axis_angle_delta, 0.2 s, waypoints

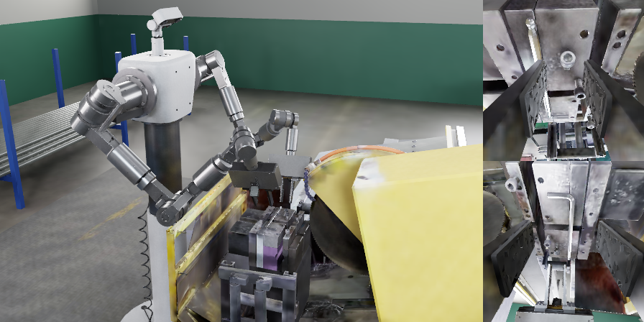R 464 -126 126, 9 44 -90, -99 1 -10, 50. L 492 77 52, 5 -42 -91, 100 0 5, 28. Camera 958 -1669 868, -33 88 -34, 94 35 0

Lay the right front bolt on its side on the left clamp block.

right position: -0.2 0.2 -0.2; rotation: -0.12 -0.16 0.98 0.3; gripper: 5.0
left position: 0.2 -1.2 -0.7; rotation: 1.00 0.00 0.09 1.5; gripper: 2.5
